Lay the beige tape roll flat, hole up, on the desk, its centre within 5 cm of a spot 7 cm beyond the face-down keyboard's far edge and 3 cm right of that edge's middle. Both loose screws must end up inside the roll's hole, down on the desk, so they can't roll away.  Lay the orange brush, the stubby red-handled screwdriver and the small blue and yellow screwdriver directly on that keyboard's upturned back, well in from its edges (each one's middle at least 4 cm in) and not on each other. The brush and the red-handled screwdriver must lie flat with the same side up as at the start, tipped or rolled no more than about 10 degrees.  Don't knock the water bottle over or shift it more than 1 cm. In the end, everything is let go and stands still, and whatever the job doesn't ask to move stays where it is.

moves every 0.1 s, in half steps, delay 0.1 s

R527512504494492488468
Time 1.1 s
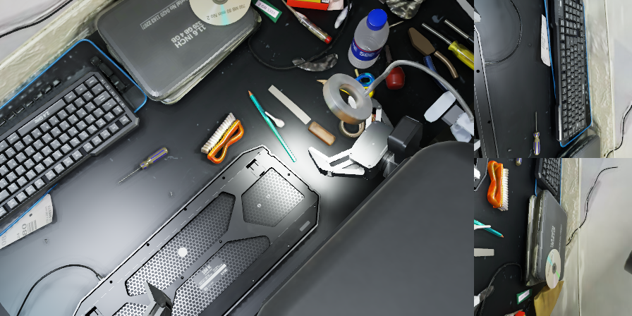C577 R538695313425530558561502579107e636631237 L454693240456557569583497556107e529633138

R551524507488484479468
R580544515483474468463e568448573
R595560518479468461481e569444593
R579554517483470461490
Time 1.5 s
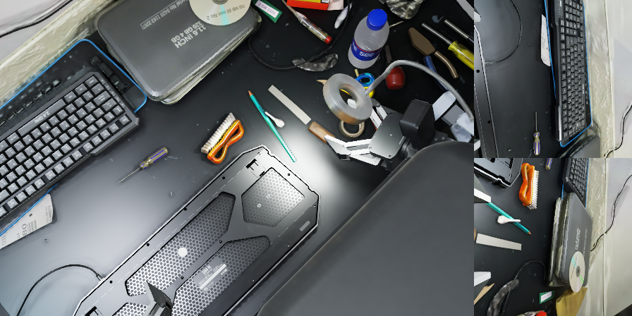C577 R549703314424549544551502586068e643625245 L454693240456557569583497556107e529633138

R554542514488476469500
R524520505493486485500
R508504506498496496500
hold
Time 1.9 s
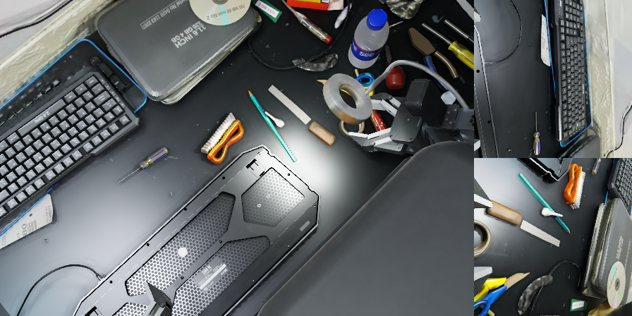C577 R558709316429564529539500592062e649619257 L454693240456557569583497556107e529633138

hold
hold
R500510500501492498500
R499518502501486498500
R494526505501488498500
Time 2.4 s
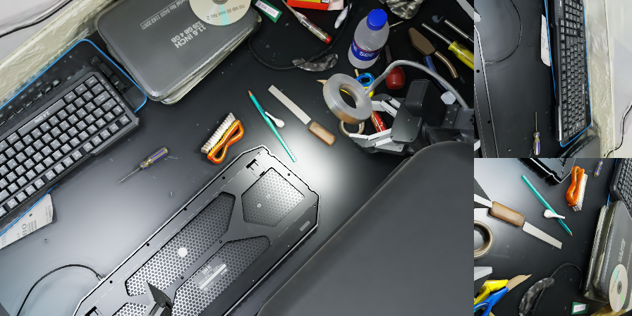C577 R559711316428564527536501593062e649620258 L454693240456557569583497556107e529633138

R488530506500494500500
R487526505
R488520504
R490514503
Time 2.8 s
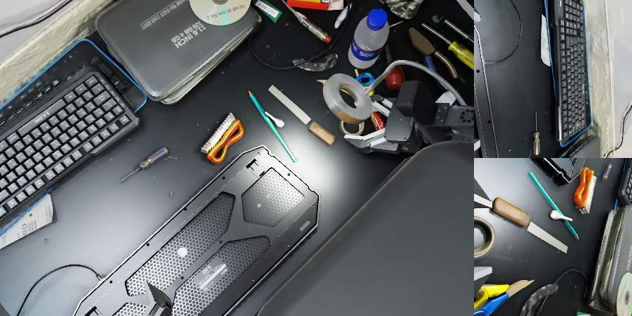C577 R557716317428565524532500595062e648624261 L454693240456557569583497556107e529633138

R494508501
R496504499502500501468
R498502499500500500468
R498500499500500500478
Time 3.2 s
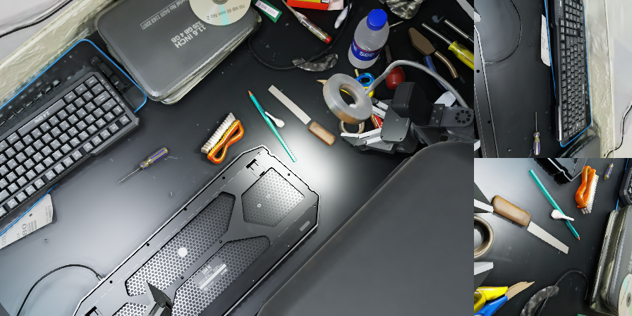C577 R556717317427564524532500595048e647625262 L454693240456557569583497556107e529633138

R500500500500500500488
R500502500500500500487
R500500500500500500487
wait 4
R497486493
R496470485500500503490
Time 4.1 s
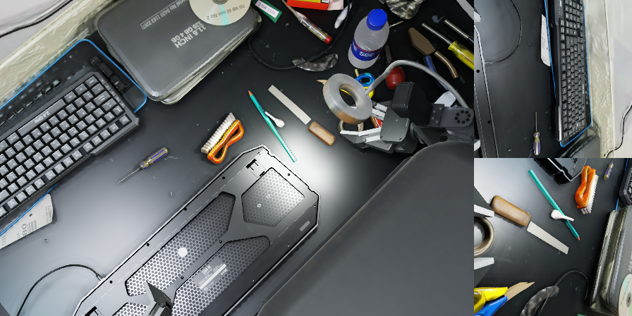C577 R556717317427565524532500595044e647625261 L454693240456557569583497556107e529633138

R469456454506498509490
R446450425508496513490
R413458411507496515490
R397468420508498513490
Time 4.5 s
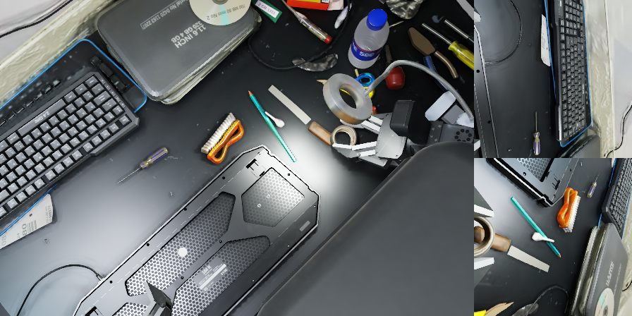C577 R548709307424559525530498595044e647623257 L454693240456557569583497556107e529633138

R380472434506500512490
R373474447506500509490
R366476461504500508490
R362478466503500507490
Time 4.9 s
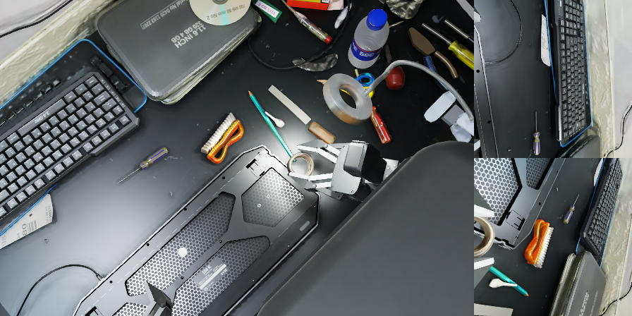C577 R527706295421554528529494595044e640632252 L454693240456557569583497556107e529633138

R359478474504500505490
R359480478
R357484484500500503490
R358490485498500499490
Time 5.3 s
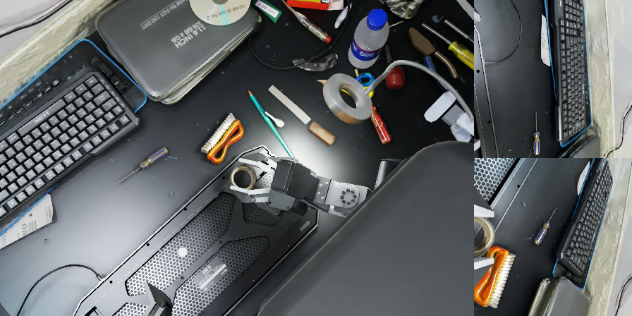C577 R501704289420554528529493595044e623646250 L454693240456557569583497556107e529633138

R357494487497500498490e379562539
R357498487495498497490e374552550
R359512491495496494490
R360522489491498491490
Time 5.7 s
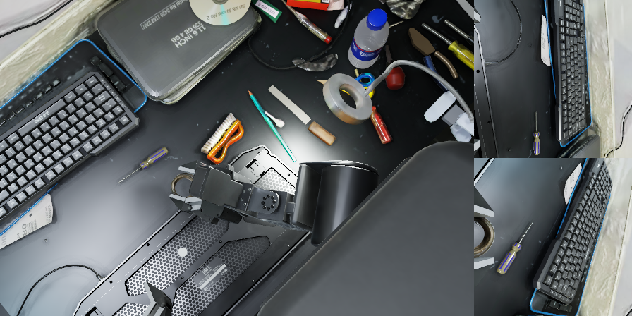C577 R474706286423558526529495596044e600657256 L454693240456557569583497556107e529633138

R395540489491498491490e389512539
R424546490492498494490e419506558
R463546501496498495490
R482532504
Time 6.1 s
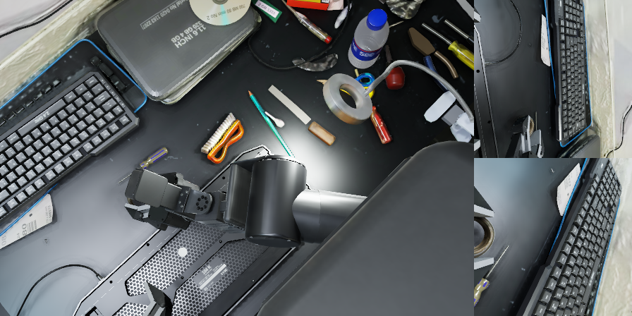C577 R456714283426564521528501596044e580660262 L454693240456557569583497556107e529633138

R494514501
R498504496e500500517
R500502497500498500515e500500517
R500502503503498500515
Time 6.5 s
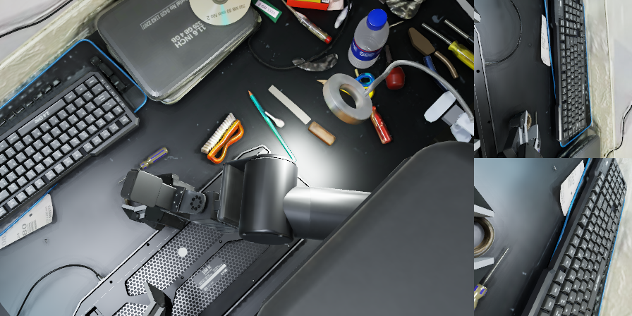C577 R455717283426564520527501596044e578660264 L454693240456557569583497556107e529633138

R499500502500500500512
hold
hold
hold
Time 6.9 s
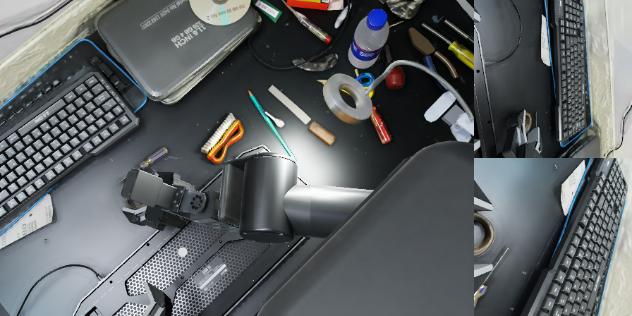C577 R455717283426564520527501596057e578660265 L454693240456557569583497556107e529633138

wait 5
R509500509
R517500514
R522502518
R521502515e523500543
R515500510e517498549
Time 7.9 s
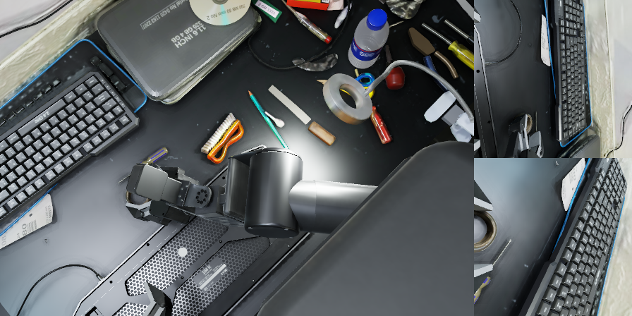C577 R457717285426565520527502596057e580660267 L454693240456557569583497556107e529633138

R506498512
R502496501
hold
hold
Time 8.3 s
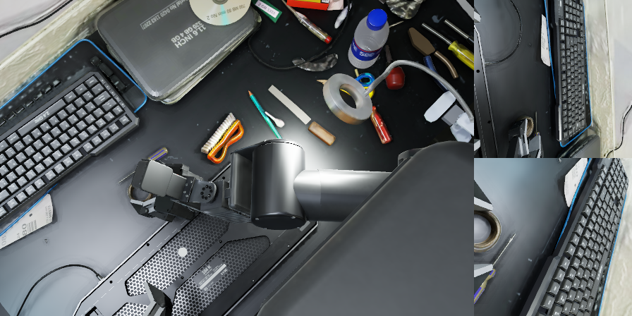C577 R458717287426564520527501596057e582660272 L454693240456557569583497556107e529633138

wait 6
R508486503503502500500
R517474504503506500500
R551470521503522502521
R581472541507538505521e573496481
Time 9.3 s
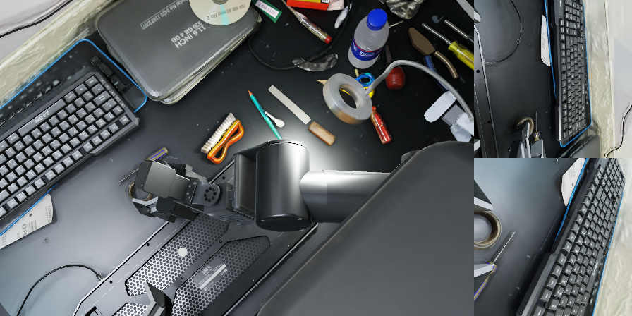C577 R461713288427564525531499595060e585660271 L454693240456557569583497556107e529633138

R606488551502542504533e584492481
R609494558500540503522
R611500564497538500524
R609502565493536500513
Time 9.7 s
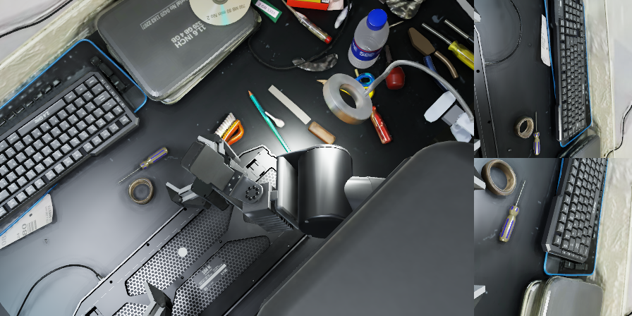C577 R481710299435561546557499582096e599658267 L454693240456557569583497556107e529633138

R586502561492528497508
R563500550492520494500e531490512
R531498529495510497500e516496519
R510498514
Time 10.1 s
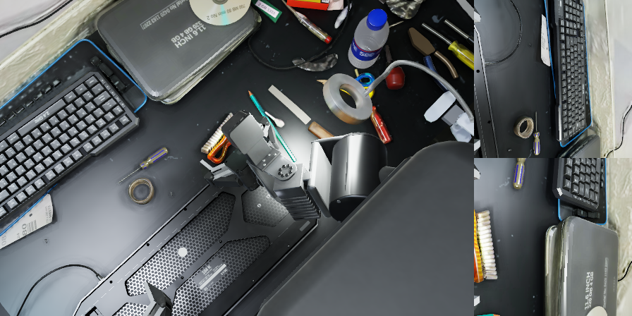C577 R496710309445565553571502571106e608656264 L454693240456557569583497556107e529633138

R499498504
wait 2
R495510507498498499500
R492522511497496498500
R490534517
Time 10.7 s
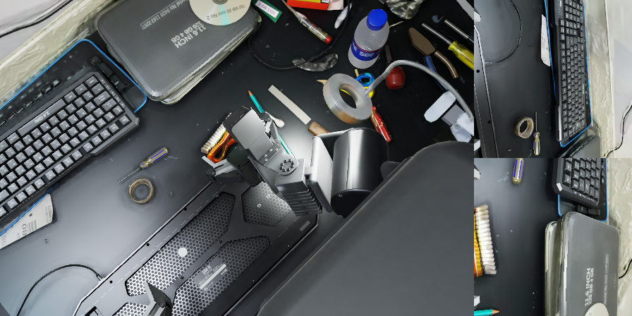C577 R496711310445566552570502571106e608656266 L454693240456557569583497556107e529633138

R487540518500498497500
R486534512e483504524
R487526508e485504524
R493518507
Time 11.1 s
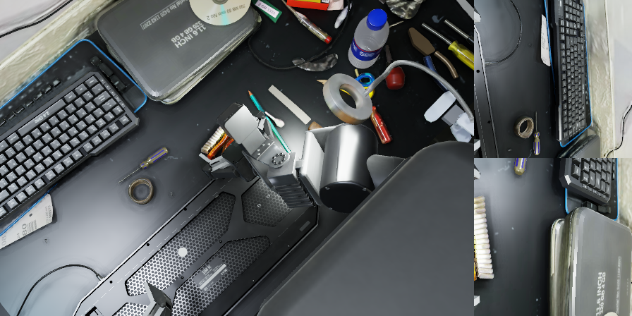C577 R494718313446567551569502572106e605657269 L454693240456557569583497556107e529633138

R497512505
R498504503500500500469
R497502500500500500469
R497500500500500500475
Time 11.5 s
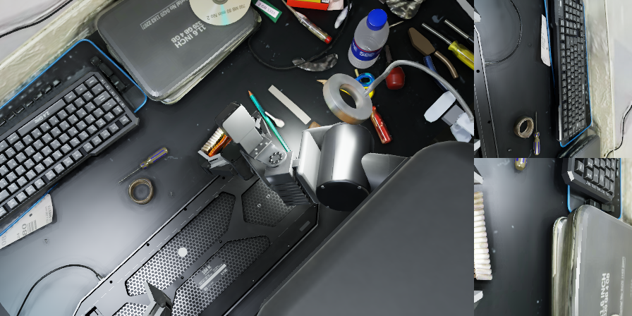C577 R494720314446567551569501572094e604657271 L454693240456557569583497556107e529633138

R498502499500500500489
R498502499500500500489
R500502497500500500489
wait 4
R500476497502500504490
R500450497504502508490
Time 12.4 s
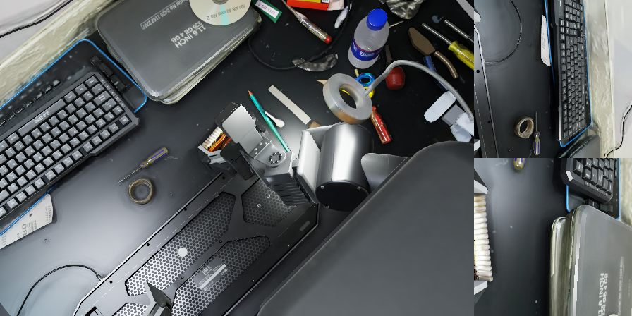C577 R493719314445566551569501572086e605657270 L454693240456557569583497556107e529633138

R505442489508502513490
R509448480508502516490
R525468459503500510490
R534480446500496503490
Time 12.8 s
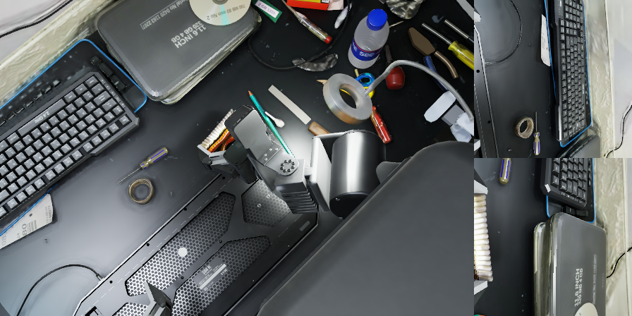C577 R494709311441559555570504571086e610655268 L454693240456557569583497556107e529633138

R554498421497490493490
R568510401495486487490
R563520408496488488490
R550522425500490493490
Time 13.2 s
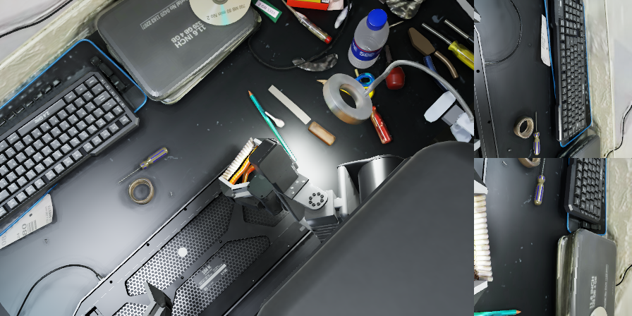C577 R504708295440562550566502575086e620651265 L454693240456557569583497556107e529633138

R532520454
R520522472501498498490
R509512491
R503506495
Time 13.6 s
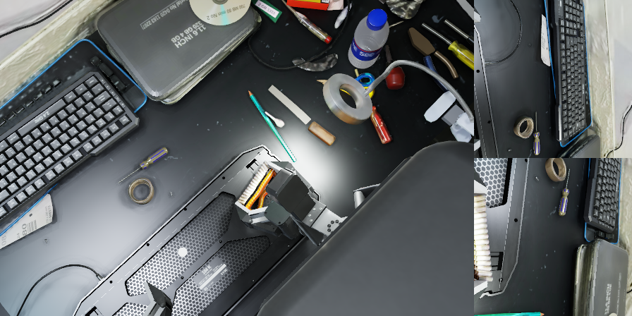C577 R510712287440563549563500577086e624648263 L454693240456557569583497556107e529633138

R500500500500500500521
R500500500500500500521
R500500500500500500517
R500500500500500500505
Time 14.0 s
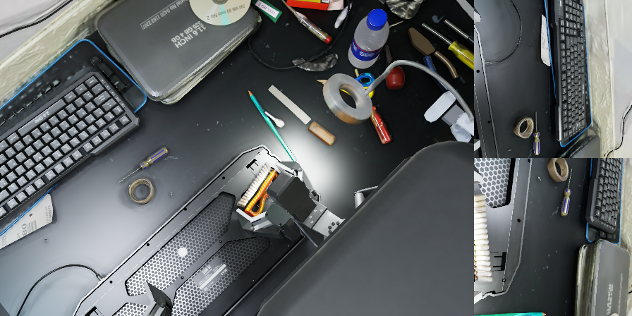C577 R510712287440563549563500578104e625648262 L454693240456557569583497556107e529633138

hold
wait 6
R510486500
R522472501500500503500
R564470524503510507485
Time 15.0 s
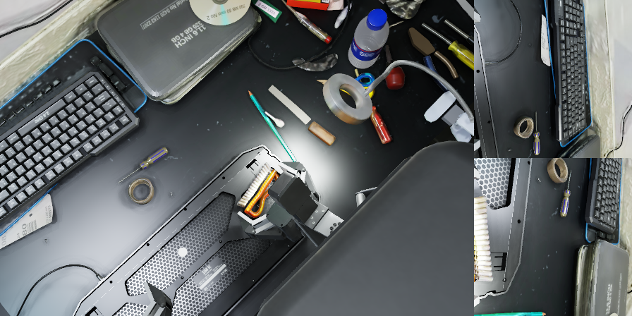C577 R511710286439563549563501578107e626646262 L454693240456557569583497556107e529633138

R601478547504522508485
R624496564507534505470
R624504571508540506479
R624512578511546505474
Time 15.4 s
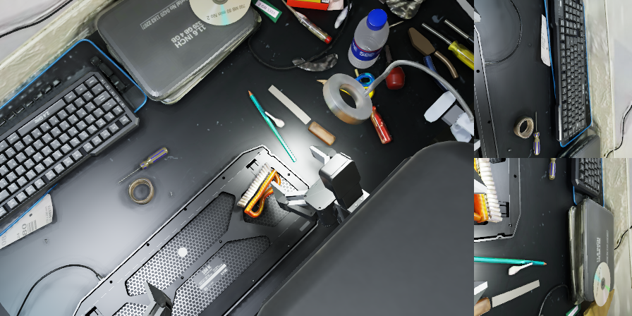C577 R529706296445556562576503565082e636638261 L454693240456557569583497556107e529633138

R621514581511548505484e511480449
R615514584511550505476e497492446
R615514587509552504483
R613510590509552504488
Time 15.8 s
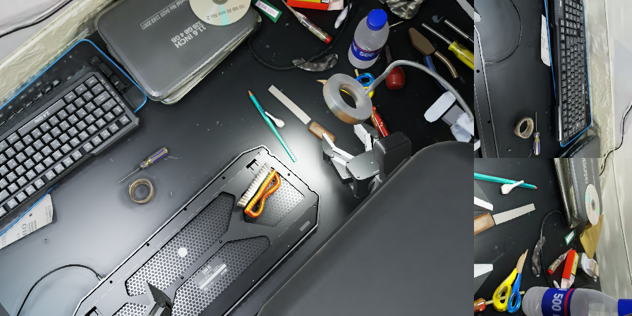C577 R553708313467549581593504536053e639634253 L454693240456557569583497556107e529633138

R610508593511550505500
R591506579508540506500
R572504568507530505500
R537500538503516502500
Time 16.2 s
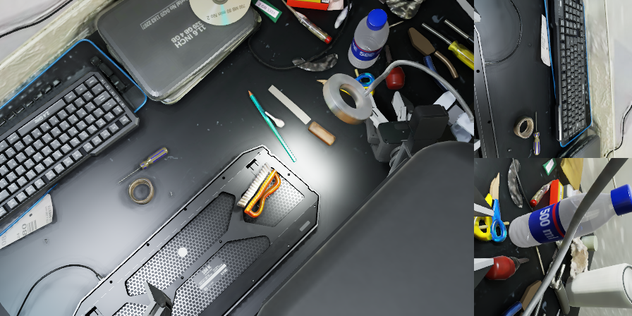C577 R573710329492543590600506506046e636636249 L454693240456557569583497556107e529633138

R511498515
hold
hold
R517502507497498500500
R534504512493496500500
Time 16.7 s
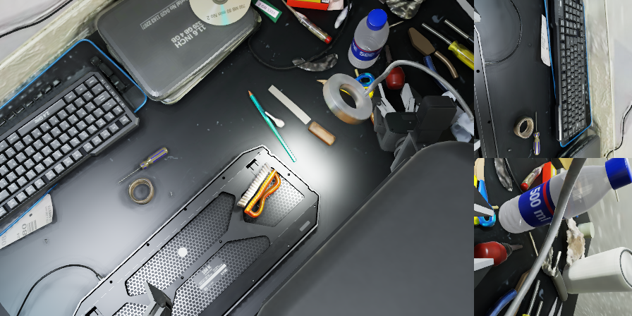C577 R576710332496543590600507501046e636637250 L454693240456557569583497556107e529633138

R535508523492496497500
R525512530492496497500
R511516537496496499500
R502518543497496500500
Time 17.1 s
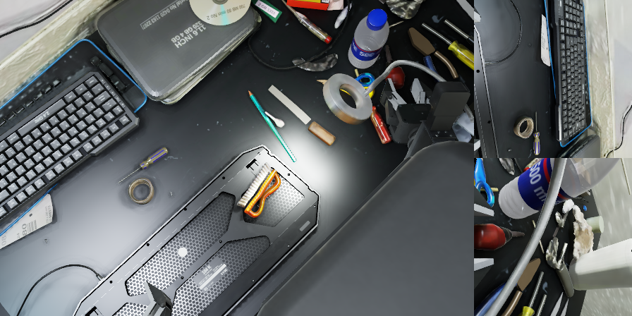C577 R582713336494548587600507503046e639634254 L454693240456557569583497556107e529633138

R499520536
R498514530
R499510519
R498506513
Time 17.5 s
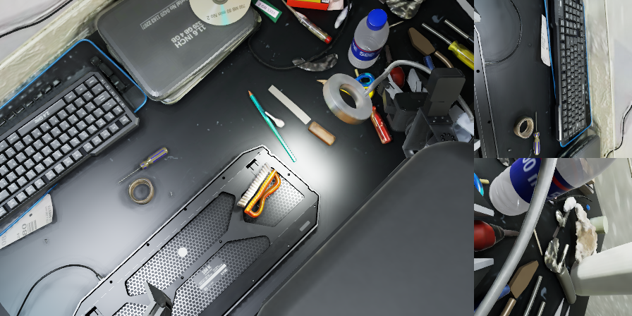C577 R582716342493549587600507504046e638636257 L454693240456557569583497556107e529633138

R500502507501500498470
R499500504501500498470
R502500501500500500479
R502500501500500500487
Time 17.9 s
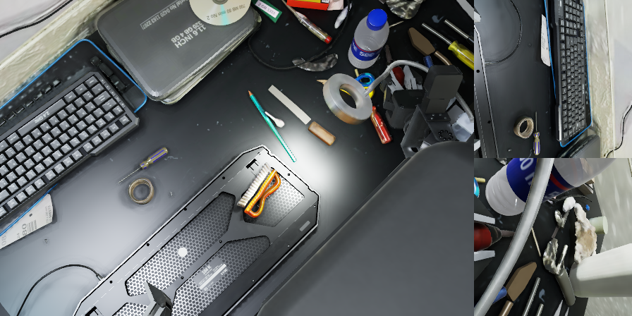C577 R582717343493549587600507504029e637637258 L454693240456557569583497556107e529633138

R502500501500500500487
R502500501500500500487
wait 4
R502488494
R501476488501504498490
R495464452507510500490
R485458418512514501490
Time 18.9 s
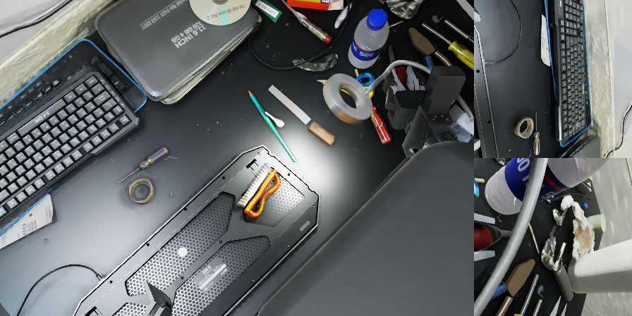C577 R582713341496547588600506502029e638636256 L454693240456557569583497556107e529633138

R457470388512502501490
R429474386514490500490
R410480395514474498490
R399482404511464495490
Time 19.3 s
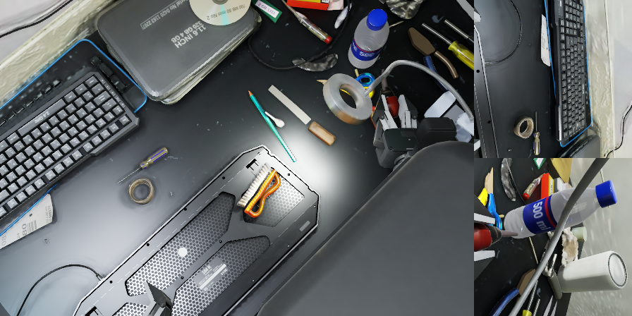C577 R572705322493537593600505505029e634636245 L454693240456557569583497556107e529633138

R391482415509454494490
R385484421506448495490
R385482431506444495490e513502536
R388480437506442495490
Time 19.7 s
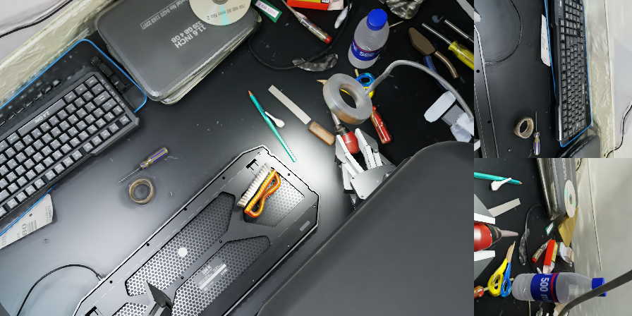C577 R550702305464533588593499538029e634636245 L454693240456557569583497556107e529633138

R392482438503442495490
R396484439501442496490
R400488441501442496490
R402490440501444496490
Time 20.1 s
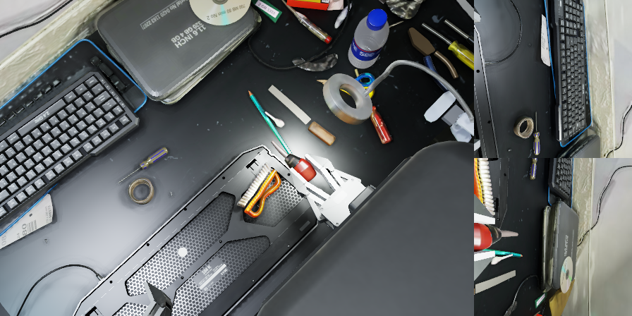C577 R528700292433534566569495572029e636637254 L454693240456557569583497556107e529633138

R405494437499444494490e490518542
R409494435496444495490
R415504430492444494490
R417510424490444493490
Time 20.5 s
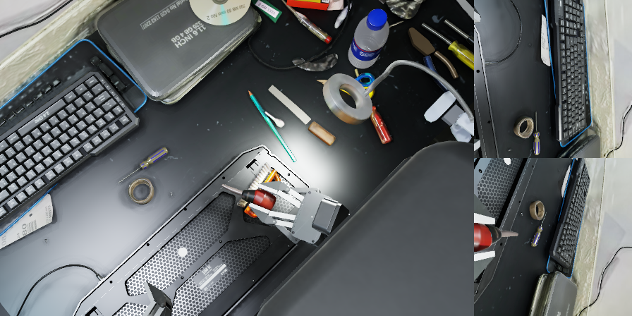C577 R510701278414540533534495594029e634641263 L454693240456557569583497556107e529633138

R433522428492454494490
R446530435491464496490
R470536456493480495490
R484528481498492499490
